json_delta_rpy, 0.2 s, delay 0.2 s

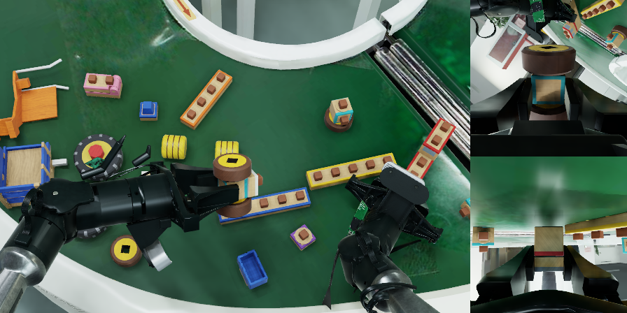R 474 -182 44, 80 -34 -49, 40 92 3, 31. L 336 95 231, 44 -86 -26, 65 51 -57, 31. Camera 10 22 1019, 42 9 -90, 20 -98 0

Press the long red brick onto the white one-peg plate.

{"right": {"position": {"x": -0.1, "y": -0.1, "z": 0.4}, "grip": 0.00}, "left": {"grip": 0.00}}
